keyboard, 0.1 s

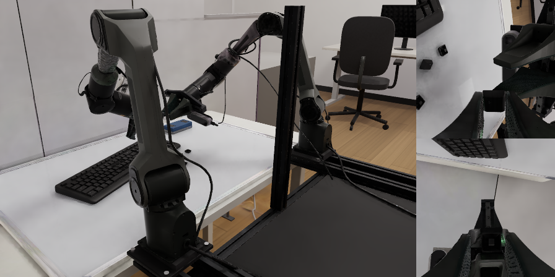R -118 312 1005, -62 37 -69, 78 17 -61, 24. L -147 305 965, 51 44 74, 41 -88 25, 15. Camera 480, 0 36 93, 100 0 0

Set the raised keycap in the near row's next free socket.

R> d2 r1 w2 x1 L> a1 r1 s2 x6
